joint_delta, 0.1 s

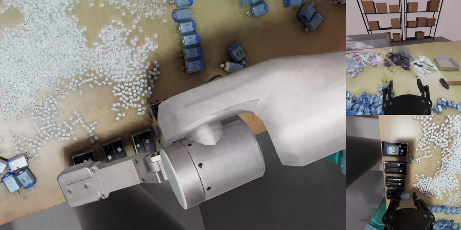R joints 93 17 -118 -119 101 67 -20, 222 -63 48, -1 -9 -100, 100 7 -2, 35. L joints -11 16 -1 -116 -18 52 0, 570 232 254, 96 -13 -26, -14 -99 -1, 70. Camera 346 94 694, -16 -26 -95, -27 -91 30

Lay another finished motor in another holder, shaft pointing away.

R511425496523623464406494
